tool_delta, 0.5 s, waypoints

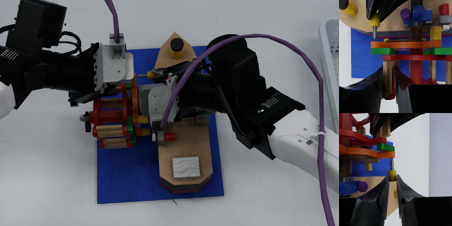R -17 699 348, -85 40 33, -5 -70 72, 12. L -93 709 331, 75 64 16, 6 17 -98, 13. Camera 860, 1 93 37, 100 -1 0

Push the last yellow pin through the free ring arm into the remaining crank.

R502499507500499498488 L500500500500500500487
